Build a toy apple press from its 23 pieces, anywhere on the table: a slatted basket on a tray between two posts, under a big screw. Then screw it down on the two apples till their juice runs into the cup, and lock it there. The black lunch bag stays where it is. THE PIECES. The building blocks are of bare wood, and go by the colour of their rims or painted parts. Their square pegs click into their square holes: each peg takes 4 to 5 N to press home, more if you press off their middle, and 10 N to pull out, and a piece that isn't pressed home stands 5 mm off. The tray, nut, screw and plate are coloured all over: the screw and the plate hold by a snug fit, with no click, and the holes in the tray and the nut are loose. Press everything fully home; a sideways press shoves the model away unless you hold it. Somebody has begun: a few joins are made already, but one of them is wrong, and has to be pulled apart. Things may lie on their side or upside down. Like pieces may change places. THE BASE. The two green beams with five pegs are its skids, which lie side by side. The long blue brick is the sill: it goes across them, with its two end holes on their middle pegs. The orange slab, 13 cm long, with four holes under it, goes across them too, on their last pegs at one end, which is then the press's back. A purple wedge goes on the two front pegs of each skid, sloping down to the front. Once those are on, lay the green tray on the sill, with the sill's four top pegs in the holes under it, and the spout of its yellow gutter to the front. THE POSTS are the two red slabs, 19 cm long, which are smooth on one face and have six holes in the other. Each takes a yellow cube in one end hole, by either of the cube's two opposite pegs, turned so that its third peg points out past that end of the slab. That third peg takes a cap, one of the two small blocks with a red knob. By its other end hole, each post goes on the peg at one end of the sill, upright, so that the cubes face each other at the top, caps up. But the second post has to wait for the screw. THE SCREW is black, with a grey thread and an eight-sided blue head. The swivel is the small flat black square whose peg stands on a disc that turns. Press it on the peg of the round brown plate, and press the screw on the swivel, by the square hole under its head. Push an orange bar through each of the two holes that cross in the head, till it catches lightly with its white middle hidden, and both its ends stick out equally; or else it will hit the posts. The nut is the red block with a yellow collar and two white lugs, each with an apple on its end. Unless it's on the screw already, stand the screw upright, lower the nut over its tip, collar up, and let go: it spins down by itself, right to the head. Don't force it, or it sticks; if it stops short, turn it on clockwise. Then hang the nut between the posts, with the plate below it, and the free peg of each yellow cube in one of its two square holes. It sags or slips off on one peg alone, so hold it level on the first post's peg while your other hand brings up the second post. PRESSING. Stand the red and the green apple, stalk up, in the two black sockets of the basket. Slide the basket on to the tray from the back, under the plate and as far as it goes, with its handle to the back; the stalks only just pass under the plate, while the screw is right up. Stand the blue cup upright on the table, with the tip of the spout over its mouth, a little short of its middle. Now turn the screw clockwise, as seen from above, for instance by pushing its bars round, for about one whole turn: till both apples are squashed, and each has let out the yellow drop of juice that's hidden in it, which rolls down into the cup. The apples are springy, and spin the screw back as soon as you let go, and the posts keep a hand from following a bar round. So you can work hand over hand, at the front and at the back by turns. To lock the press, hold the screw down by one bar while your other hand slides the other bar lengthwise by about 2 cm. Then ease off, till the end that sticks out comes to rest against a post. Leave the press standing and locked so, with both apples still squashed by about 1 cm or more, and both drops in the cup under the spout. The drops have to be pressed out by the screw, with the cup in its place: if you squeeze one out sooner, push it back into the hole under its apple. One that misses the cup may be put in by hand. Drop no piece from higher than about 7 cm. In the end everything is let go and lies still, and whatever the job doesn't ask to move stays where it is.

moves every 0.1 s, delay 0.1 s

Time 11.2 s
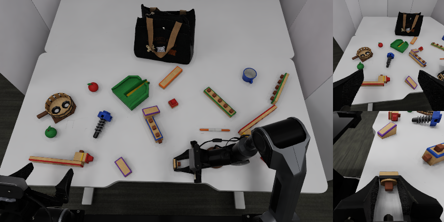C564 R509709300414551497497500600033 L429646283514548587599497486101

R499500500500500501489
R500499500500500501494
R500500500500500501494
R500500500500500501494
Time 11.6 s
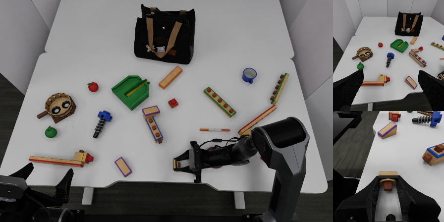C564 R509709300414550497496500600031 L429646283514548587599497486101

R499499500500500500505
R499500500
R500500500
R501486501
R502473501501500499500
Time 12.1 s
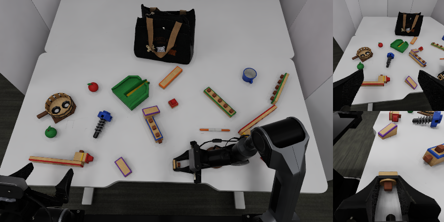C564 R509709300413550497496500600031 L429646283514548587599497486101

R506475501507499495500
R510486499512498491500
R513497499517497488500
R515501500519497486500
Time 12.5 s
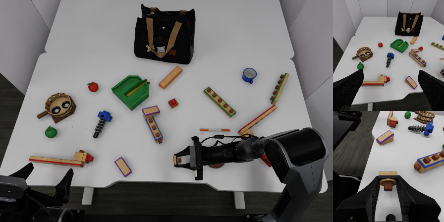C564 R510701301416554501495491599031 L429646283514548587599497486101

R515502503520496486500
R516502504520496486500
R516501504519496486500
R516501504519496486500
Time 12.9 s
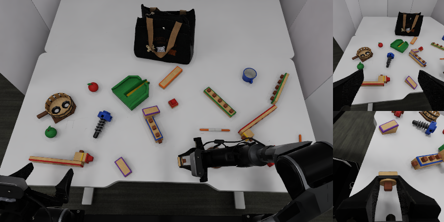C564 R514701301424564509487471595031 L429646283514548587599497486101

R517501505519495485500
R517501505519495485500
R518501505518495484500
R518501504518495484500
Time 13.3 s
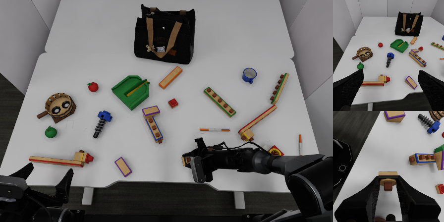C564 R519700302434573519474455585031 L429646283514548587599497486101

R519500505517494483500
R519500505516494483500
R520500505515494483500
R520500504515493482500
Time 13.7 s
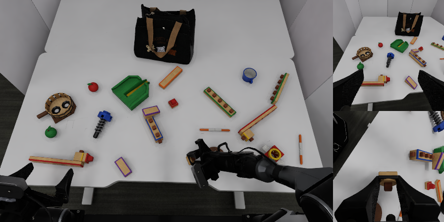C564 R523700303445579528459446573031 L429646283514548587599497486101

R520500505515493481500
R521500505514493481500
R522500505513493481500
R522499505512493480500
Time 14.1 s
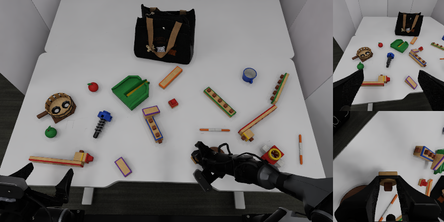C564 R528700304458583536441445559031 L429646283514548587599497486101

R522499505511493479500
R522498505511493479500
R521497507510492479500
R521495508510491478500
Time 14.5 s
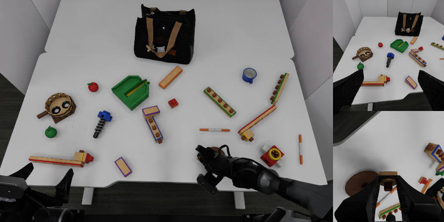C564 R534700304473587541424455547031 L429646283514548587599497486101

R520494509509492478500
R521494509508493478500
R521494508507494477500
R522494508505494476500
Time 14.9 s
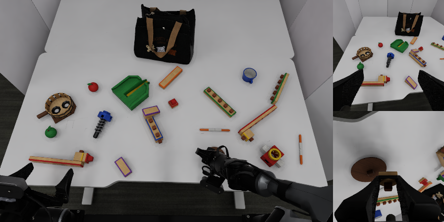C564 R539699306489588546411471534031 L429646283514548587599497486101

R521495507504495477500
R520497506502496478500
R517504504501497482500
R514509504501498486500
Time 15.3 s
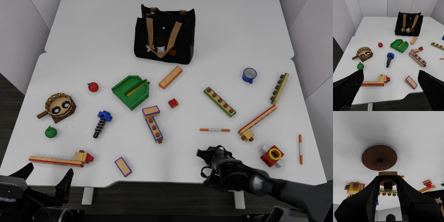C564 R545698307505587548404491527031 L429646283514548587599497486101

R510509503501499491500
R507508503501500494500
R507508502501501496500
R506509502501501497500
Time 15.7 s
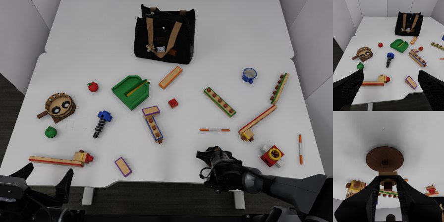C564 R546701308511587548403499524031 L429646283514548587599497486101

R506509501
R505509501
R504508500
R503506500
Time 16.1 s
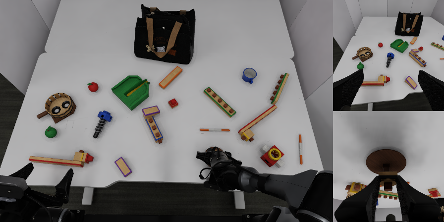C564 R547704308512586549403500524031 L429646283514548587599497486101

R503503500
R503502500
R504502500
R504502500
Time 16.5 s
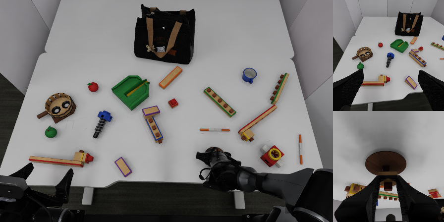C564 R546704308512586549403500524031 L429646283514548587599497486101

R504501500
R504501500
R504501500
R504501499
R504501500
R504501500
R504501499
R504501500
R504501500
R504501500
R504501500
R504501500
R504501500
R504501500
R504501500
R503501500
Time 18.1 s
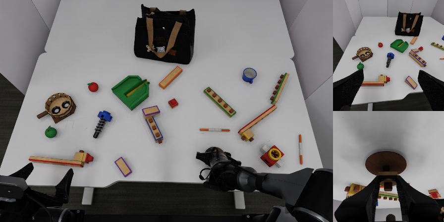C564 R547705308512586549403500524031 L429646283514548587599497486101

R502500500
R502500500
R502500500
R502500500
R503501501499501500500
R503503502497501500500
R502504502
R500504501
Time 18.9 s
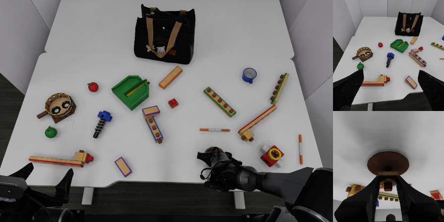C564 R548705308513587547403501525031 L429646283514548587599497486101

R498502502
R498500503
R498499503
R497499503
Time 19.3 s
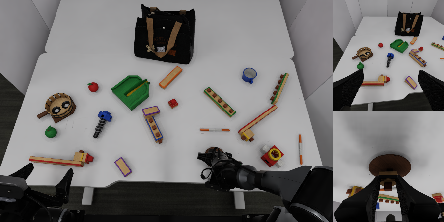C564 R548706308513588546403502525031 L429646283514548587599497486101

R497499503
R498499503
R498499503
R498499503
R497499503
R498499503
R498499502
R498499502
R498499502
R498499502
R498499502
R498499502
R498499502
R498499501
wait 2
